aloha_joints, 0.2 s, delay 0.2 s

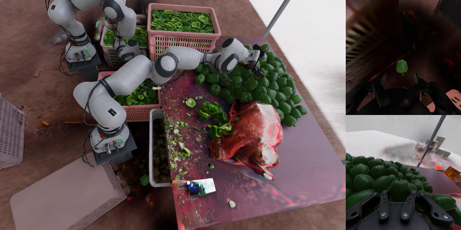R joints 24 82 -64 -47 36 156 20, 965 -466 589, 72 -44 -53, -39 -89 21, 55. L joints -33 63 5 -133 -37 201 -28, 398 316 146, 17 23 -96, 53 -84 -10, 89. Camera 68 -814 1302, 29 38 -88, 88 -46 9
[-0.576, 1.094, 0.079, -2.314, -0.644, 3.503, -0.489, 1.00, 0.426, 1.424, -1.123, -0.816, 0.630, 2.731, 0.351, 0.61]

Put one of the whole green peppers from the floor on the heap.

[-0.583, 1.103, 0.081, -2.309, -0.652, 3.512, -0.493, 1.00, 0.422, 1.440, -1.140, -0.783, 0.624, 2.704, 0.361, 0.17]
